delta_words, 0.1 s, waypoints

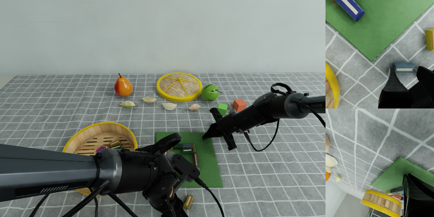R 153 488 380, -60 79 9, 31 34 -89, 0. L 4 491 163, 6 100 6, 70 0 -71, 42. Camera 507, 0 68 73, 100 0 0

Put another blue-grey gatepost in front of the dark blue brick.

R right 1 down 2 near 1 tipright 1 L left 2 down 3 away 1 tipaway 0 close 1
